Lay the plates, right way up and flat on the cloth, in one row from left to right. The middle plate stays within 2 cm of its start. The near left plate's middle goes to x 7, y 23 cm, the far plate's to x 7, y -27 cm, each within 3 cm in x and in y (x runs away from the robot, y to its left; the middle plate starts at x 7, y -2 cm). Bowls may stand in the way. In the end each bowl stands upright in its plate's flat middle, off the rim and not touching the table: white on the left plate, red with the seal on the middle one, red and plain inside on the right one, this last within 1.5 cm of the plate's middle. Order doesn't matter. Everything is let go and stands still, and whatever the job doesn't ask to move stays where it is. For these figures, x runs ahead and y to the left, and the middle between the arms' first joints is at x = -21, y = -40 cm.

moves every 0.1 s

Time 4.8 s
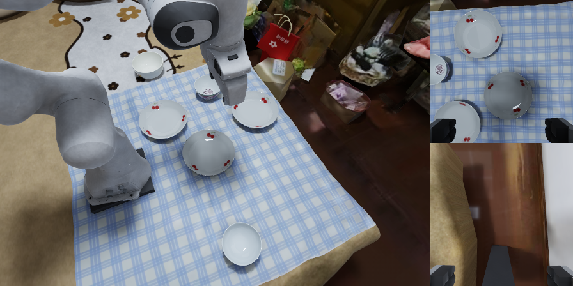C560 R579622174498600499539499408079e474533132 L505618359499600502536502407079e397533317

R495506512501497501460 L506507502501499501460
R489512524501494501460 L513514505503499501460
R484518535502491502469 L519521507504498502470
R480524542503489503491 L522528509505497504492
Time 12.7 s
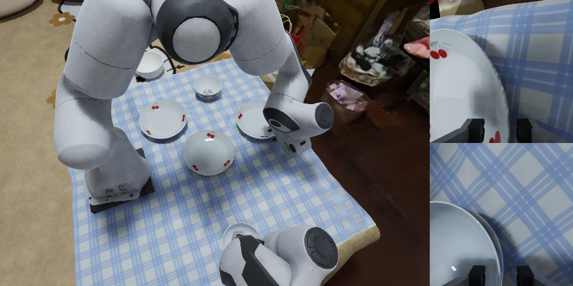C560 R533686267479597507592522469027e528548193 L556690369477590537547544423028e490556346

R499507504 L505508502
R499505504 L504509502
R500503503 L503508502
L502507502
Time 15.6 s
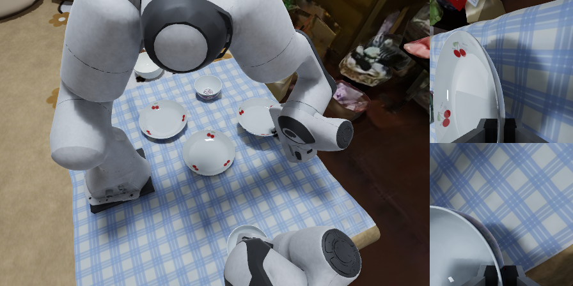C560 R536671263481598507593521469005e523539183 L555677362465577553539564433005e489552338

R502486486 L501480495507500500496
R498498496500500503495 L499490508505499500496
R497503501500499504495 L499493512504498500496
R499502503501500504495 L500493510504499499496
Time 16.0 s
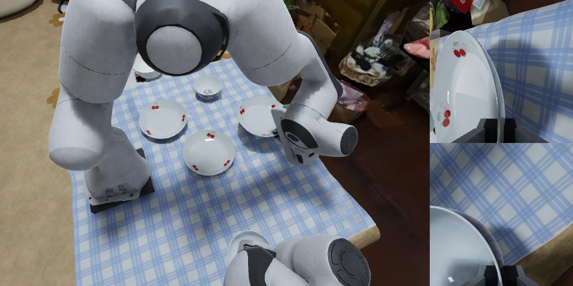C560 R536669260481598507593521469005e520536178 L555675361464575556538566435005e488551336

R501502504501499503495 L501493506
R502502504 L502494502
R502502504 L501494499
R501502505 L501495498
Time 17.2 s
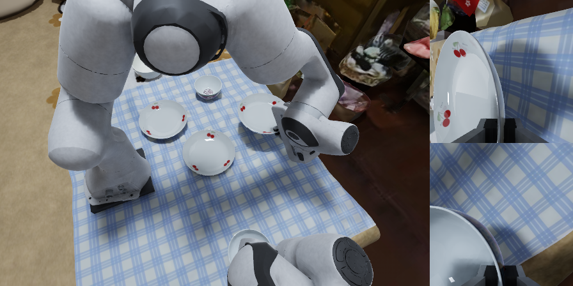C560 R536669261478597507592523470005e522537179 L555673362465574557539567437005e487550335

hold
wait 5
R506499486 L498501488499493499496
R512499472 L495501477499486498496
R513499468 L494501474498485499496
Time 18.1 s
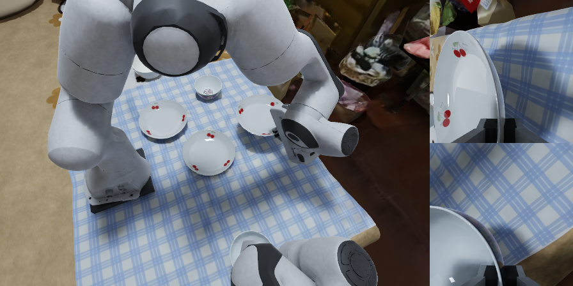C560 R538670259477597507592524470005e522537179 L554673360463574556544567440005e487550335

R515498458 L493500466497482499496
R514495452 L493500462496479499496
R510492457 L496499467496481499496
R505491468500501497495 L496498464496479499496
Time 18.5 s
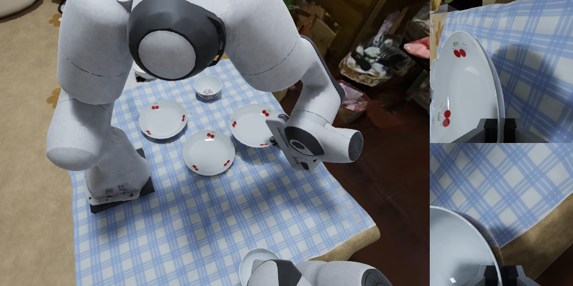C560 R542671250476597507592525470005e523536176 L551673352457575550554566447005e487550333

R501491480500501497495 L496499460496477499496
R498492488501500497495 L494499454496474499496
R497494492 L494499451496473499496
R497495492 L494500449495472498496
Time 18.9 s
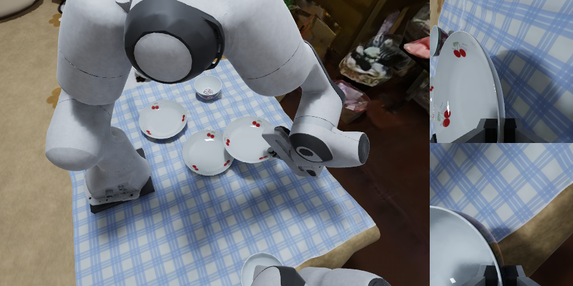C560 R543670247476597507592525470005e521534173 L548673340449578536568563462005e487550331

R498495492 L495500449495472498496
R498495493 L494499450495472498496
R499496495 L494498450495472499496
R500497497 L494497450495472499496
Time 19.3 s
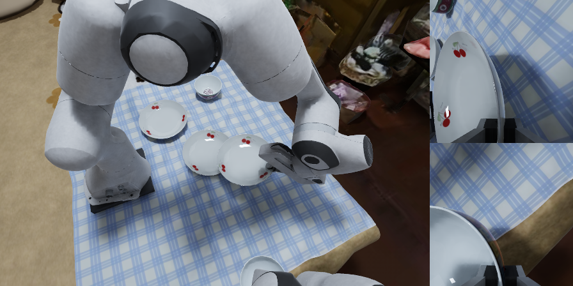C560 R543669245478597507592523470005e520534172 L546674328445580523577560478005e487550330

L493497449495472498496
L493498449495472498496
R500502502 L492500449495472497496
R500502502 L491508451495475497496
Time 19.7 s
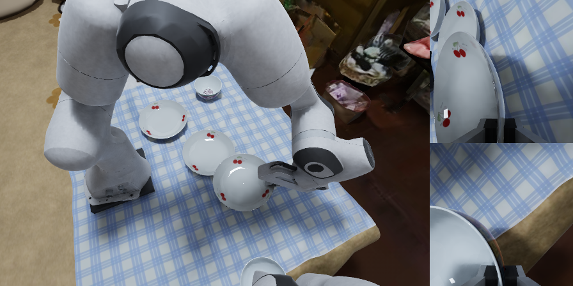C560 R543669244479597507593522470005e519533171 L543675313443582504582557502005e487550328

R500502502 L490515453495478497496
R500502502 L490518456495481497496
R500502502 L492517462496484498496
R500502502 L495519470496489496496
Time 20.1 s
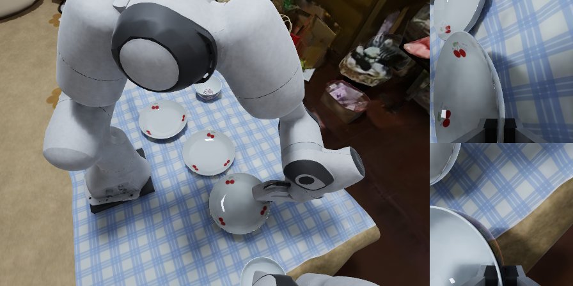C560 R543669244479597507593522470005e519533171 L540680302446584495583554514005e487550326

R500502502 L499521477497493494496
R500502502 L501521482497495493496
R500502502 L501519484497495494496
R500502502 L501515486497496495496
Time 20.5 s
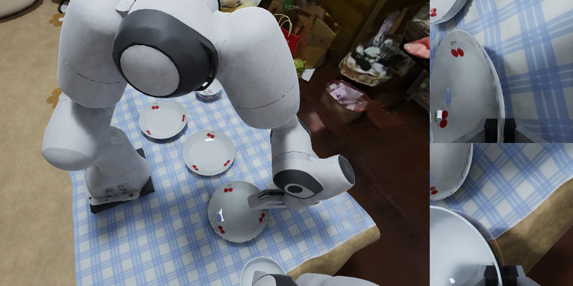C560 R542669244479597507593523470005e519533171 L539686299452587495586548516005e488551325

R500502502 L502513488497496495496
R500502502 L502513489497496495496
R501502502 L501514489497496495496
R501502502 L501514489498497496496
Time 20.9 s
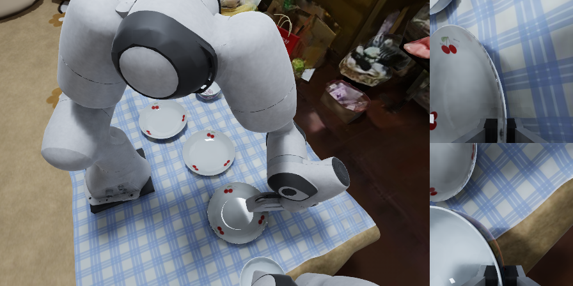C560 R542669244479597507593523470005e519533171 L540688298456589494588545517005e488551324

R501502502 L501514489498497497496
R501501502 L501512490498497498496
R501501502 L502511492498497498496
R501500502 L502510493498497498496
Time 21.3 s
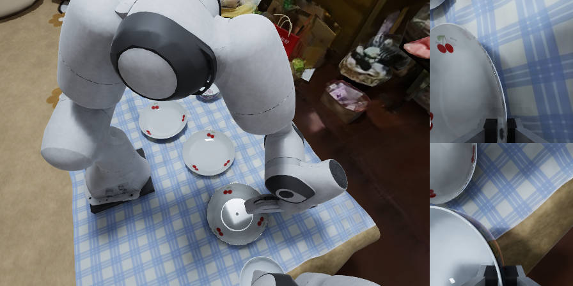C560 R542669245478597507593523470005e519533171 L539689297457590495589543517005e488551324

L502510493498497498496
L502510493498497499496
L502510493498497499495
L502509493498497499495
